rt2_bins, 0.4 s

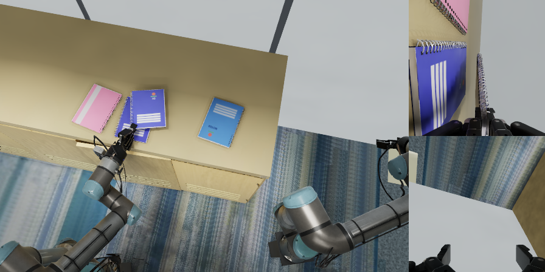R 370 -861 405, 48 0 -88, 3 100 2, 88. L 549 197 474, 84 -53 -15, 15 -4 99, 10. Camera 6 -21 1753, 34 -5 -94, -14 -99 0

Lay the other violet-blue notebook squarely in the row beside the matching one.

0 128 128 128 128 128 128 0 101 87 132 125 139 94 254
